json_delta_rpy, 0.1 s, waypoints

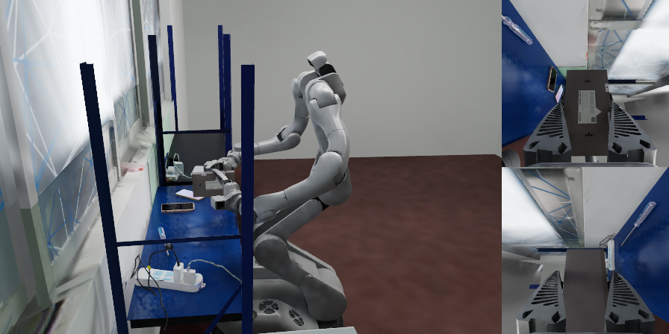R 318 129 226, 35 94 0, -1 0 -100, 119. L 291 154 226, 47 -88 0, 0 0 100, 113. Base. Camera 212 1879 931, -4 -94 -34, -100 4 0

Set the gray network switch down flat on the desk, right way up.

{"right": {"position": {"x": -0.7, "y": 4.7, "z": -0.6}, "rotation": {"roll": -0.3, "pitch": 0.0, "yaw": -0.7}, "grip": 1.00}, "left": {"position": {"x": 0.5, "y": 0.2, "z": -0.4}, "rotation": {"roll": 0.3, "pitch": 0.1, "yaw": 0.1}, "grip": 0.66}, "base": {"forward": -0.6, "left": 0.5, "turn_left": 0.1}}
